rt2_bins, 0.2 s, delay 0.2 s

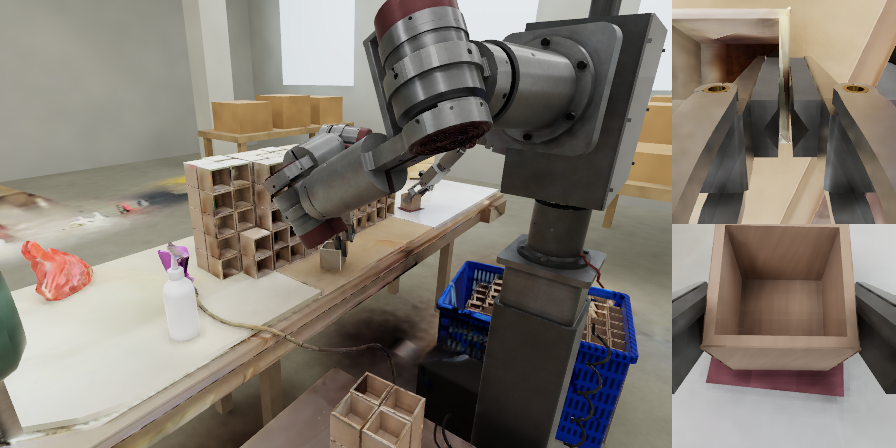R 579 -511 42, 64 -9 -76, -14 -99 0, 58. L 443 85 57, 15 -33 -93, -90 -43 1, 5. Camera -202 844 507, 62 -70 -35, -75 -66 0

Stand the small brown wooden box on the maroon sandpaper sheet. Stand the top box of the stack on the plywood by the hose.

0 128 128 127 128 127 128 184 128 128 128 126 129 130 255
